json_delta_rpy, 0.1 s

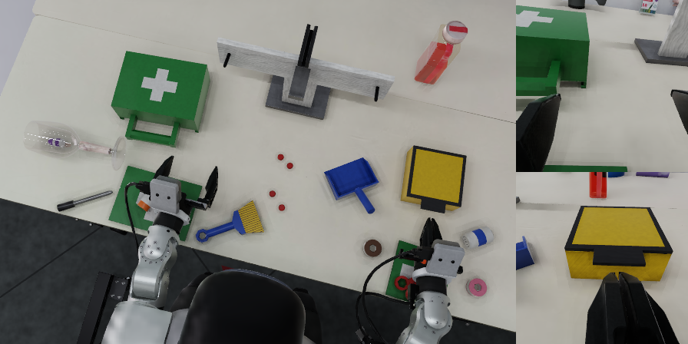R 284 -270 49, 97 9 -23, 8 -100 -1, 0. L 278 173 64, 98 -7 -18, -5 -99 16, 82. Camera 74 -2 940, 25 6 -97, 24 -97 0

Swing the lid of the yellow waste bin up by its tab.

{"right": {"position": {"x": -0.3, "y": 0.3, "z": -3.2}, "rotation": {"roll": 0.0, "pitch": 0.2, "yaw": -0.3}}}
